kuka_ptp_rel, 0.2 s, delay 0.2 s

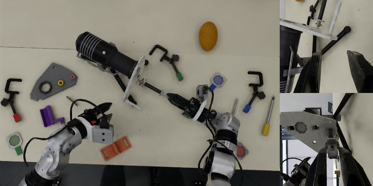R joints -46 -21 -19 62 37 69 64, 336 -78 60, 49 87 -1, 0 -1 -100, 13. L joints -9 53 -4 -37 16 13 -53, 273 106 121, 57 -57 -59, -70 4 -72, 33. Camera 144 13 840, 25 1 -97, 3 -100 0

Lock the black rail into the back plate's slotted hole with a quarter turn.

R: PTP_REL {A1 -0.95, A2 0.67, A3 -0.08, A4 1.44, A5 0.09, A6 -1.12, A7 -0.66}
R: GRIP(0.0)
L: GRIP(34.2)
